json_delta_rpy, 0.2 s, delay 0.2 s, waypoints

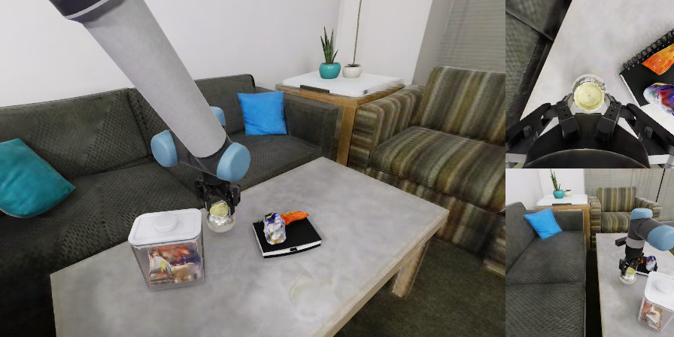R 711 183 90, 0 0 -100, 35 -94 0, 66. Camera 309 -323 569, 65 59 -47, 66 -75 -2

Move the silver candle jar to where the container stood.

{"arm": {"position": {"x": -3.1, "y": 1.7, "z": -25.3}, "rotation": {"roll": 0.0, "pitch": 0.2, "yaw": 0.0}, "grip": 0.63}}
